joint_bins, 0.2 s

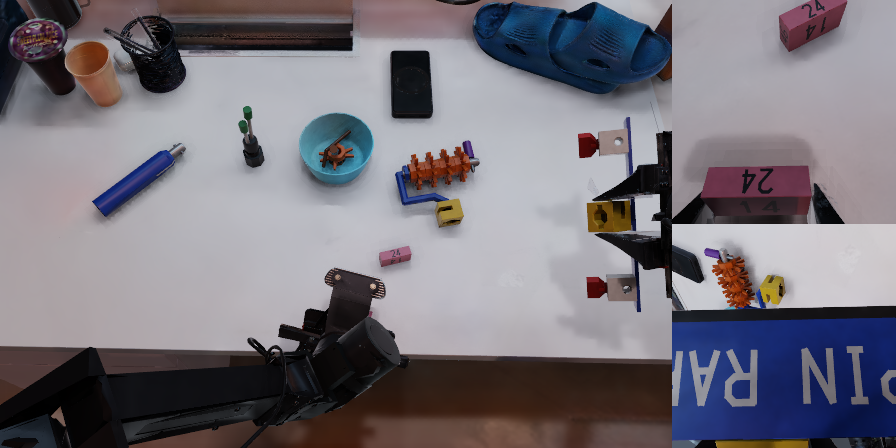R joints -16 90 91 -72 -38 67, 353 -275 231, 36 53 -77, -87 -10 -48, 34. L joints -60 103 51 -5 -30 -36, 281 8 27, 66 -15 -74, -22 -98 0, 46. Camera 17 -3 843, 46 5 -89, 5 -100 -3

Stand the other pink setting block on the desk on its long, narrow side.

128 128 128 128 128 128 67 114 149 132 164 104 134 103
